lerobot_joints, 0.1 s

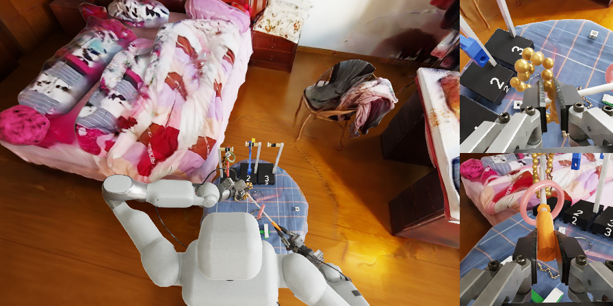R joints 31 -44 -120 124 41 31 -28, 230 -224 233, 73 63 -25, 64 -76 -5, 18. L joints -37 -49 82 -126 -101 24 -26, 410 -77 283, 39 -58 -71, -86 -51 -6, 8. Camera -100 -13 1442, 53 2 -84, 2 -100 -1
{"right_j1.pos": 30.9, "right_j2.pos": -43.7, "right_j3.pos": -120.0, "right_j4.pos": 124.5, "right_j5.pos": 41.4, "right_j6.pos": 31.2, "right_j7.pos": -28.3, "right_grip.pos": 18, "left_j1.pos": -37.5, "left_j2.pos": -48.9, "left_j3.pos": 82.2, "left_j4.pos": -126.3, "left_j5.pos": -100.9, "left_j6.pos": 23.6, "left_j7.pos": -26.1, "left_grip.pos": 8}

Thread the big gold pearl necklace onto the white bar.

{"right_j1.pos": 30.9, "right_j2.pos": -43.7, "right_j3.pos": -120.0, "right_j4.pos": 124.5, "right_j5.pos": 41.4, "right_j6.pos": 31.2, "right_j7.pos": -28.3, "right_grip.pos": 0, "left_j1.pos": -36.6, "left_j2.pos": -51.3, "left_j3.pos": 81.7, "left_j4.pos": -128.0, "left_j5.pos": -102.9, "left_j6.pos": 22.6, "left_j7.pos": -30.2, "left_grip.pos": 0}
